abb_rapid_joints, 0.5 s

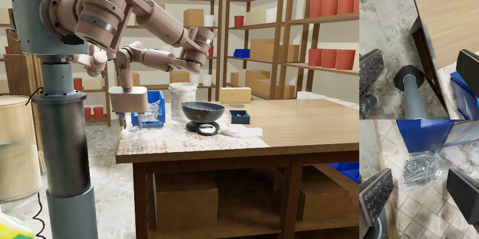R joints -27 93 0 -104 45 85 57, 287 -19 34, 26 28 -92, 73 -68 0, 61. L joints 23 108 58 102 -130 133 9, 421 408 210, 27 -2 -96, 61 -77 19, 82. Camera -337 -1052 387, 63 73 -26, 76 -66 0
T_ROB_R: MoveAbsJ [-26.9,93.1,0.2,-103.6,45.3,85.4,57.2], vmax, fine, tool0;
T_ROB_R: g_MoveTo 60.5;
T_ROB_L: MoveAbsJ [22.6,107.7,57.8,101.9,-129.6,133.0,9.1], vmax, fine, tool0;
T_ROB_L: g_MoveTo 81.6;

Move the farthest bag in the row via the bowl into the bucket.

T_ROB_R: MoveAbsJ [-28.0,93.7,-1.0,-100.7,43.5,83.0,56.3], vmax, fine, tool0;
T_ROB_R: g_MoveTo 54.9;
